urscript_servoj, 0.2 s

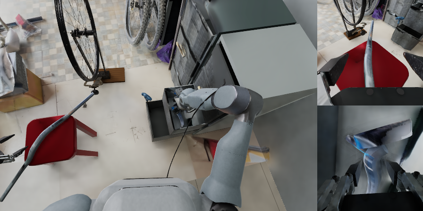R joints -135 -76 45 85 143 -27 1, 476 -213 230, 1 1 -100, 42 -91 0, 49. L joints 11 26 66 -73 -91 -22 75, 265 604 491, 68 -55 -49, -56 -82 13, 101. Camera 151 4 1300, 33 -7 -94, -3 -100 6
servoj([-2.3579, -1.3231, 0.7849, 1.4903, 2.4912, -0.4674, 0.0184]) # right
rq_move(132) # right
servoj([0.1994, 0.4480, 1.1571, -1.2801, -1.5818, -0.3770, 1.3022]) # left
rq_move(1) # left

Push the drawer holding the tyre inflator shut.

servoj([-2.3548, -1.3212, 0.7861, 1.4930, 2.4911, -0.4667, 0.0194]) # right
rq_move(130) # right
rq_move(0) # left
